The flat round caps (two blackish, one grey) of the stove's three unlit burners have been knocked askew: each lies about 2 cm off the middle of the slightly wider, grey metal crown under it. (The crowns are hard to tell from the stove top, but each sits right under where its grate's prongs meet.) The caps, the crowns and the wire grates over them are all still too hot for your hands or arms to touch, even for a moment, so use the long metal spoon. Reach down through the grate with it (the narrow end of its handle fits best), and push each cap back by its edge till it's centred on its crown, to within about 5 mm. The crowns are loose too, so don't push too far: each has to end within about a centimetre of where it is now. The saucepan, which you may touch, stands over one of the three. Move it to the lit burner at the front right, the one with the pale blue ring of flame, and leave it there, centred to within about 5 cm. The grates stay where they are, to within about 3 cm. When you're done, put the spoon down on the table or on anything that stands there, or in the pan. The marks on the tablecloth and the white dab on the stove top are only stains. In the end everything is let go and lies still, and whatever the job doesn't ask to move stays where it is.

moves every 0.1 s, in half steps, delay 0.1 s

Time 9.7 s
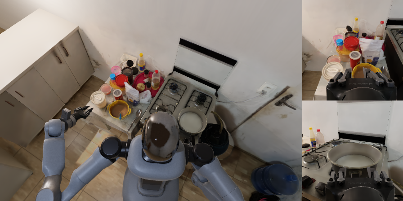C562 R580800338508532594600500491056e604712213 L400775382537560571589501454030e389729239

R539460508504482498506e345464435 Le500486500
R564456510502486494509e359488447
R573454514501486493508
R566454519501484493506
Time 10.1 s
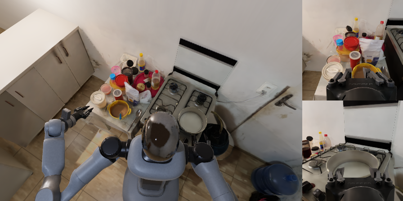C562 R588792341495531595600502505067e587703207 L401775382537560571589501454030e389728239

R559466522494486495505e495508496
R563472527488490496500e507514498
R564468533489492494500
R561470533488490493500
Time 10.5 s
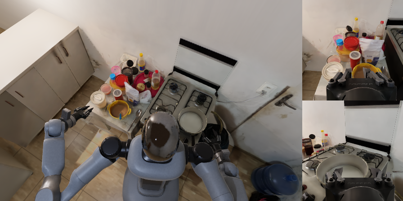C562 R600785345487537592599501513073e587704207 L400775382537560571589501454030e389728239

R559474532487488494500e536532506
R559474532488490493500e536548503
R565466537492492494505
R559470534491490495505
